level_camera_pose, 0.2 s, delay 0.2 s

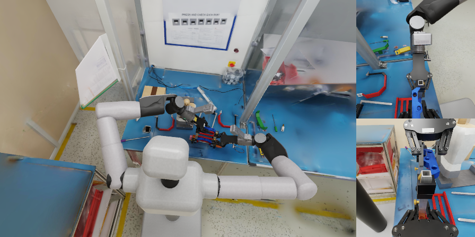R 225 1059 504, -89 40 21, 23 0 97, 14. L 179 973 527, 71 69 -14, -22 3 -98, 22. Camera 1173, 1 85 52, 100 -1 0
R556765376411540521523500597014 L545743382571569486478503402022

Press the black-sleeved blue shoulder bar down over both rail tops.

R556765376411540521523500597000 L545744382566574487478503402000
